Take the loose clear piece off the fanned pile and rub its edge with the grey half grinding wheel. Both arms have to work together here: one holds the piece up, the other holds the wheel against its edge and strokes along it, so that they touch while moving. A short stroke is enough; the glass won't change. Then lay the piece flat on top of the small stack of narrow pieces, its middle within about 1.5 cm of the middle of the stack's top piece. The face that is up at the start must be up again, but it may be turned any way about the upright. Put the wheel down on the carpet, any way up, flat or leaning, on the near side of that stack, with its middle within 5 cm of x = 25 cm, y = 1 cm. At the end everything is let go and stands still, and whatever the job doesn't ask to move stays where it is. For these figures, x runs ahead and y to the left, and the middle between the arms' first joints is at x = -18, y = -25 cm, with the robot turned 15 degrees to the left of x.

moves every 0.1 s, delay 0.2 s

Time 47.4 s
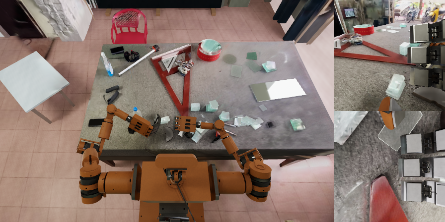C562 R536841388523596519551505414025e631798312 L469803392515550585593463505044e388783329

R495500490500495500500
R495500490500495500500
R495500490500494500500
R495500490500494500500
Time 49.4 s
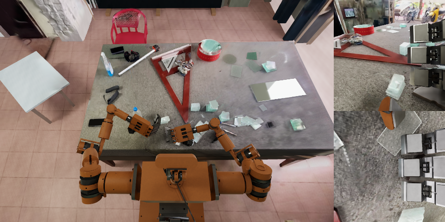C562 R528841367514596525579505439025e626797317 L469803392515550585593463505044e388783329

R499500493500497500500
R499500494500497500500
R499500495500497500500
R499500495500497500500
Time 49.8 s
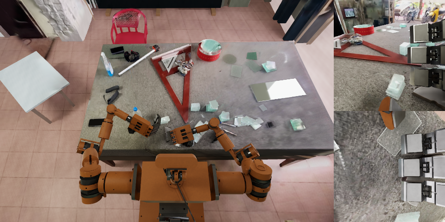C562 R527841364513596526582505443025e626796318 L469803392515550585593463505044e388783329

R499500496
R500500498
R500500498500498500500
R499500497
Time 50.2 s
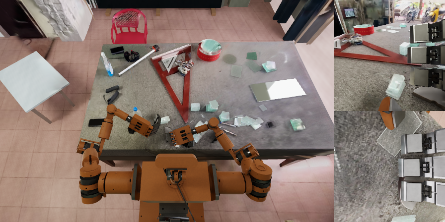C562 R527841363512596526584505445025e625796318 L469803392515550585593463505044e388783329

R499500496500498500500
R500500497
R500501497500498500500
R500500498
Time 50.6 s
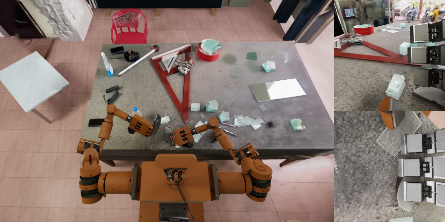C562 R527841362511596527585505447025e625796318 L469803392515550585593463505044e388783329

R500500498
R500500498500499500500
R499500497
R499500497500498500500
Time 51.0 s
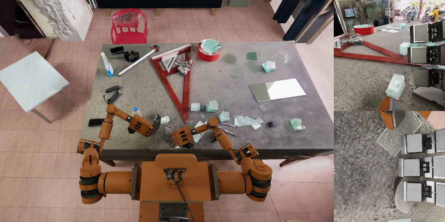C562 R527841361511596527586505449025e625796319 L469803392515550585593463505044e388783329

R500500498
R500500498
R500500498500499500500
R500500497500498500500
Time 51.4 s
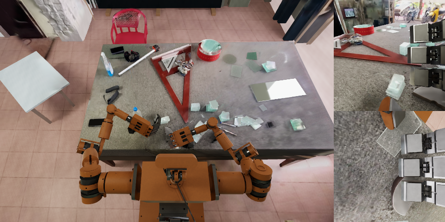C562 R526841360510596527587505451025e624796319 L469803392515550585593463505044e388783329

R500500497
hold
hold
hold
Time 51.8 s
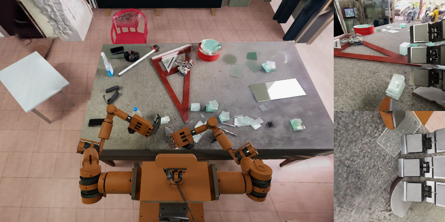C562 R527841359510596528588505452025e624796319 L469803392515550585593463505044e388783329

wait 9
R500500499499499499500
R500500497499499498500
R500500497499499498500
R500500498
R500499498499499498500
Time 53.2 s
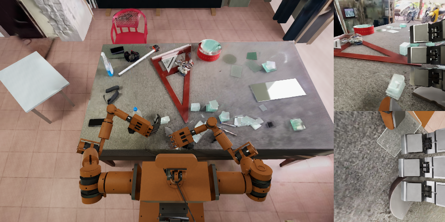C562 R527841358511596526588502453025e624795320 L469803392515550585593463505044e388783329

R500500498
R500500497500499498500
R500500498500499498500
R500500498499499498500
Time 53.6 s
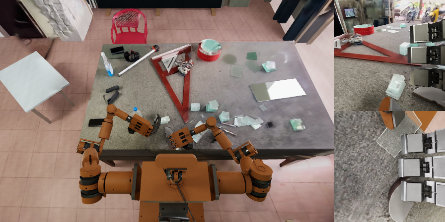C562 R527841357514596525589499454025e623795320 L469803392515550585593463505044e388783329

hold
R500500499
R500500498
R500500498500499500500
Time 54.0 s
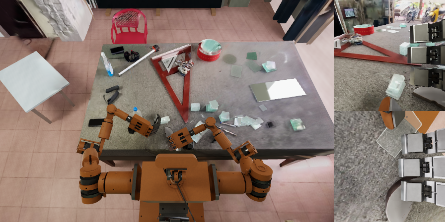C562 R526841356515596524589498455025e623795321 L469803392515550585593463505044e388783329

R500500498
R500500497500498500500
hold
hold
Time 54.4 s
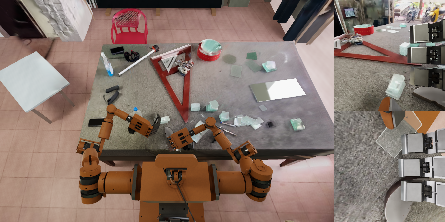C562 R527841355515596525590498456025e623795321 L469803392515550585593463505044e388783329

hold
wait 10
R500496500
R500492500
R500493498502499502510
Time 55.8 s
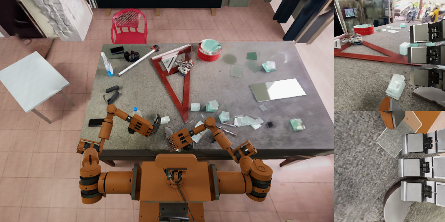C562 R527841354515596525590497457025e623795321 L469803392515550585593463505044e388783329

R499496496504497503510
R500498496504497503500
R500498496504497503500
R500498497503498503510
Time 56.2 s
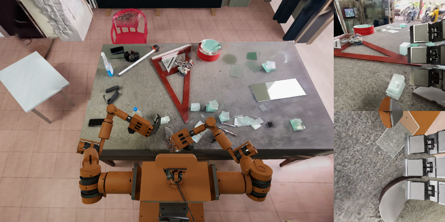C562 R526839354512595528591501459035e623795321 L469803392515550585593463505044e388783329

R500498497503498502511
R500498497503498502500
R500498497503498502500
R500498497502498502500
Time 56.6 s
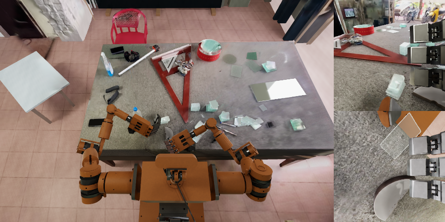C562 R526838352507594533593506463044e625796319 L469803392515550585593463505044e388783329

R500499498502498502500
R500499499
R500499498501499501511
R499498498502499501511
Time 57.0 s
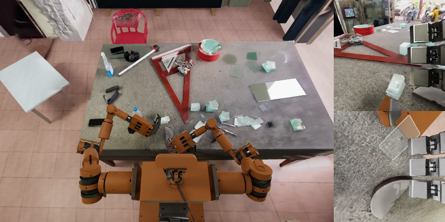C562 R526838351504593537593509466043e625796318 L469803392515550585593463505044e388783329

R499498498502499501500
R500499498502498502500
R500499498502498502500
R500499498502499501500
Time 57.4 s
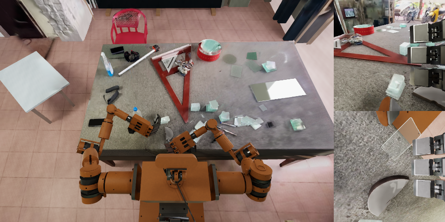C562 R526837350501592540594513468053e626796318 L469803392515550585593463505044e388783329

R500499498502499502500
R500498498502498502500
hold
hold
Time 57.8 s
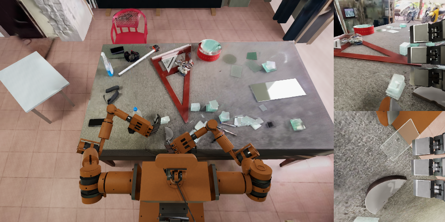C562 R526837349498591542594515471053e626797317 L469803392515550585593463505044e388783329

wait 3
R497500499
R494500499500499500500
R494500499
R494500499500498500500
R496500499
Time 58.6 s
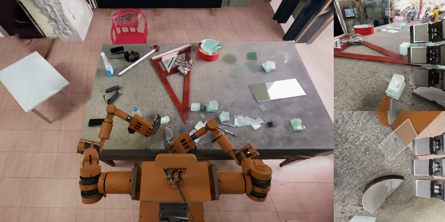C562 R525837349498591542595516472053e626796318 L469803392515550585593463505044e388783329

R496500500
R496500500
R496500499500499500500
R497500499
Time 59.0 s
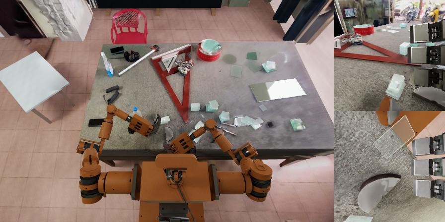C562 R523836348497591542595516473053e624796319 L469803392515550585593463505044e388783329

R497501499
R497500500
R498500500500499500500
R498500500
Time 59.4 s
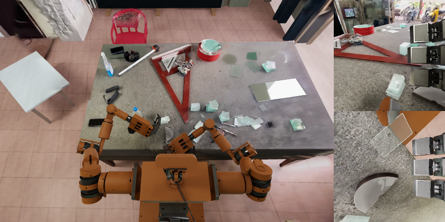C562 R522836348496591542595516474053e622796319 L469803392515550585593463505044e388783329

R498500499
R499501500
R500502500
R500502500
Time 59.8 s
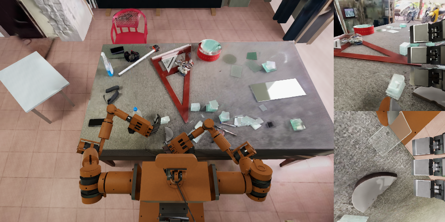C562 R521836348496591542595516475053e622796320 L469803392515550585593463505044e388783329

R500502500
R500503500
R500503500
R500502500
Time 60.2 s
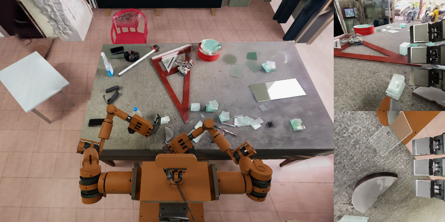C562 R521837348496590542595516475053e621796320 L469803392515550585593463505044e388783329

R500502500
hold
hold
hold
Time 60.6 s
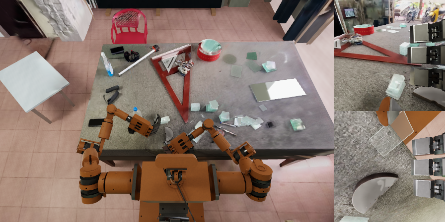C562 R521838348496590542595516475053e621796320 L469803392515550585593463505044e388783329

hold
R500501500
R500502500
hold
R500501499
R500502499
hold
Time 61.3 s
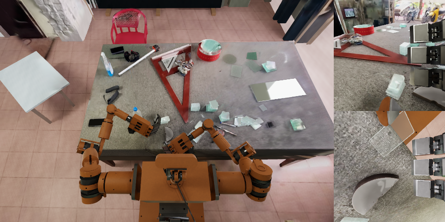C562 R521839348496590542595516475053e621796319 L469803392515550585593463505044e388783329

R500501500
R500501500
R500502500
R500503500
R500502501
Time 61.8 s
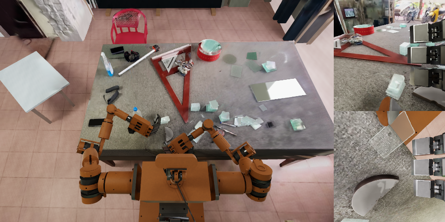C562 R521839348496590542595516475053e621796319 L469803392515550585593463505044e388783329

R500502500
R500500500
R500500500
hold
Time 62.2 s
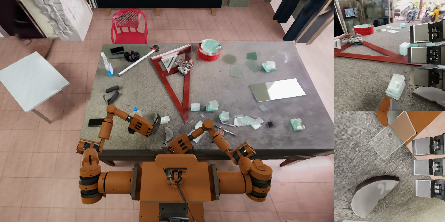C562 R521840348496590542595516475053e621796319 L469803392515550585593463505044e388783329

hold
R500499500
R500498500
R500498499500501500500
R500499498500503500500
R500500498500503500500
R501501498500503500500
R500500498
hold
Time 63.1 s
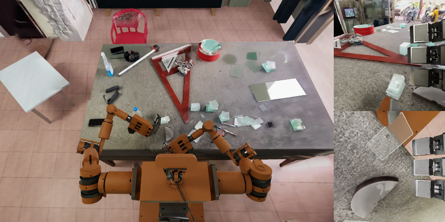C562 R521840347497590543594516472053e622797317 L469803392515550585593463505044e388783329

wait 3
R500501500
R501502500
hold
R500501500
R499502500
hold
R500502500
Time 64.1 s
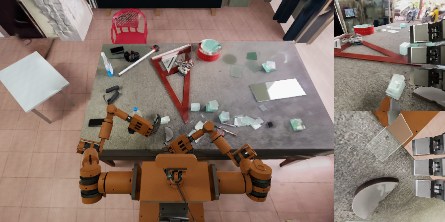C562 R521840347498590543594516471053e623798316 L469803392515550585593463505044e388783329

hold
R500502500
R500500500
R500500500
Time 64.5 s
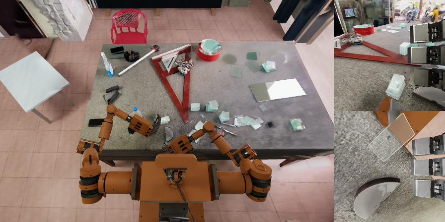C562 R521841347498591542594516471053e623798316 L469803392515550585593463505044e388783329

hold
hold
R499500500
R498500500
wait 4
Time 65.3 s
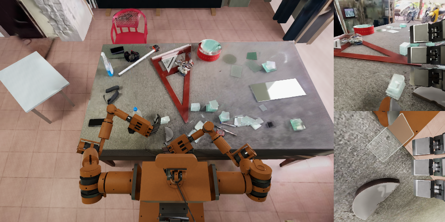C562 R521841347498591542594516471053e623798316 L469803392515550585593463505044e388783329

hold
R499500500500500500494
R499500501500500500494
hold
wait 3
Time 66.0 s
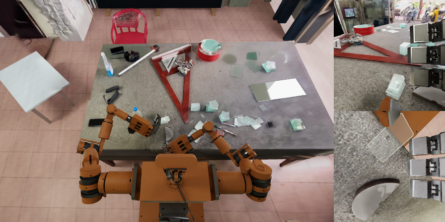C562 R520841347498591542594516471045e622798316 L469803392515550585593463505044e388783329

hold
R500500500500500500496
hold
hold
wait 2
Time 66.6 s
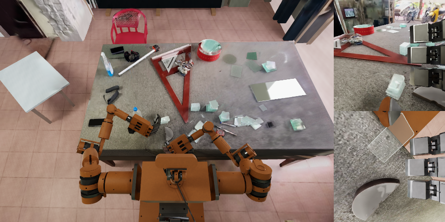C562 R520841347498591542594516471041e622798316 L469803392515550585593463505044e388783329

hold
hold
R500500500500500500494
R500500500500500500494
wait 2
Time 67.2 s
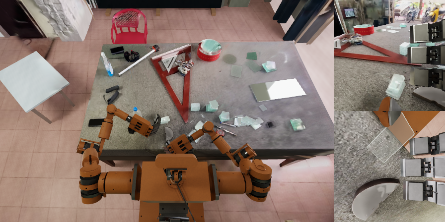C562 R520841347498591542594516471034e622798316 L469803392515550585593463505044e388783329

hold
hold
hold
hold
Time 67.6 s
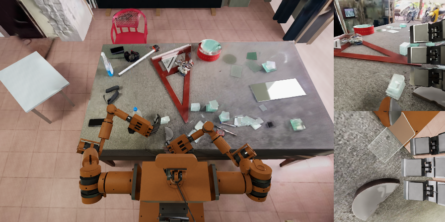C562 R520841347498591542594516471033e622798316 L469803392515550585593463505044e388783329

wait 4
R500498500
R500496500
R500494501
R500493502
R500491507
R500490510
R500493507
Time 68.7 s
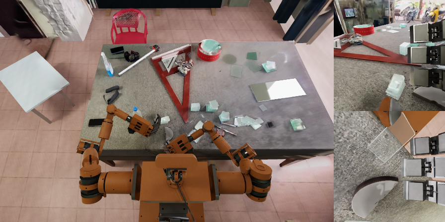C562 R520839347498591542594516471033e622797317 L469803392515550585593463505044e388783329

R500498502
hold
hold
R502495504500501500500 L500500500500500500536
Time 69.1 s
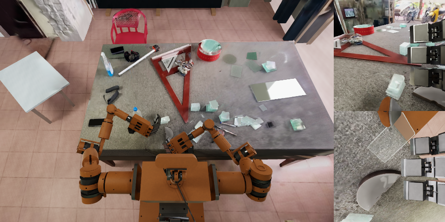C562 R520837350498590543594516471033e622796319 L469803392515550585593463505044e388783329

R503491507499502500500 L500500500500500500536
R504489509499503501500 L500500499500500500510
R503492507
R504492508499503500500
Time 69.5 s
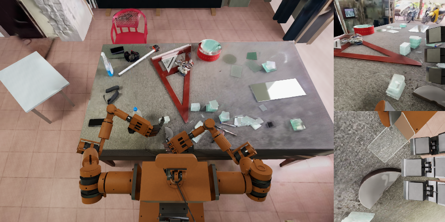C562 R521834352499591541594516468033e623796319 L469803392515550585593463505076e388783329

R505492509499503500500
R505491511499503501500
R505491511499503501500
R505491511499504500500
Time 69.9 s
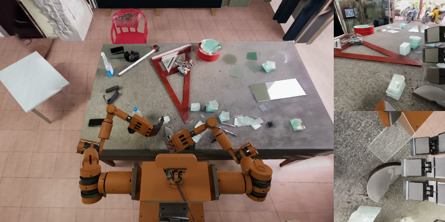C562 R523831355500591540592516465033e624795320 L469803392515550585593463505078e388783329

R505492511499504500500
R504493509
R504493509499503501500
R505493511499504501500
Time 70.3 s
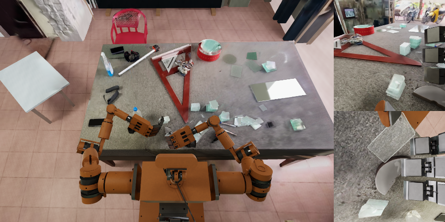C562 R525827359501592539590516460033e626794321 L469803392515550585593463505078e388783329

R506493512499504500500
R506493511499503500500
R505492511499503501500
R505493511498504501500
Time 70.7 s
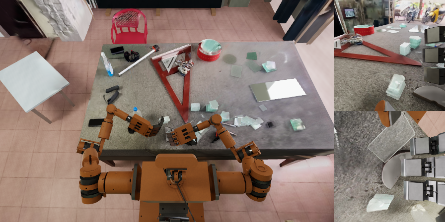C562 R527824364503593538588516456033e627793322 L469803392515550585593463505078e388783329

R506493512499504500500
R506493512499503500500
R505493512499503500500
R505493511499504501500
